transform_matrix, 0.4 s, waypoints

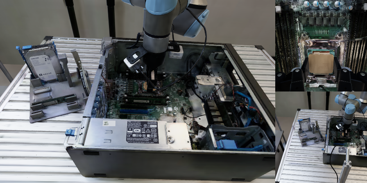R 311 -39 38, 0 0 -100, -100 3 0, 45. Camera 763 -112 477, -69 5 -72, 2 100 5
matrix: -0.034 -0.999 0.001 0.311 -0.999 0.034 0.001 -0.039 -0.001 -0.001 -1.000 0.038; gripper: 0.045

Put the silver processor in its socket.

matrix: -0.035 -0.999 0.001 0.311 -0.999 0.035 0.001 -0.039 -0.001 -0.001 -1.000 0.037; gripper: 0.037
